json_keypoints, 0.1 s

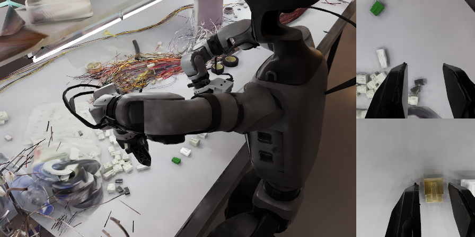R 195 -113 19, -51 0 -86, 0 100 0, 28. L 201 213 111, -25 -24 -94, -71 70 0, 33. Camera -156 624 656, 43 -65 -63, -83 -55 0
{"right": {"points": [255.4, -112.8, 122.2, 194.7, -137.2, 18.7, 194.5, -88.9, 18.7]}, "left": {"points": [230.9, 242.2, 223.8, 182.5, 231.8, 111.3, 220.3, 194.4, 111.1]}}

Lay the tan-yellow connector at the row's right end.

{"right": {"points": [255.4, -112.4, 146.1, 193.9, -138.6, 43.0, 194.2, -85.9, 42.9]}, "left": {"points": [231.0, 242.5, 224.0, 182.7, 231.8, 111.5, 220.3, 194.8, 111.3]}}
